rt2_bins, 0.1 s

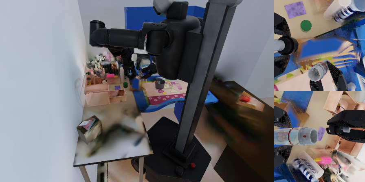R 343 -82 108, 62 54 -57, 78 -45 43, 38. L 354 34 147, 12 -33 -93, -89 -46 5, 42. Camera -418 845 795, 54 -61 -58, -75 -66 0

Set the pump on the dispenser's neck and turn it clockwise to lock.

0 127 130 130 128 127 129 255 121 117 142 115 121 127 255
